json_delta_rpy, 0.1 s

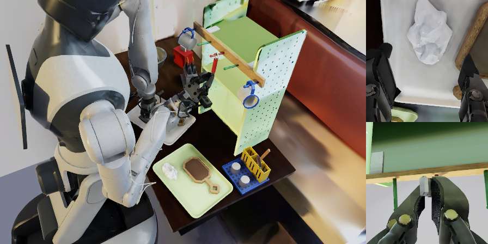R 441 -67 385, 82 -6 57, -8 98 21, 6. L 248 133 60, 0 0 -100, 83 56 0, 65. Camera -40 -735 1077, 31 57 -76, 88 -47 0

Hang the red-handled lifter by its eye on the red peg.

{"right": {"position": {"x": -1.0, "y": 0.4, "z": 0.7}, "grip": 0.00}, "left": {"grip": 0.55}}
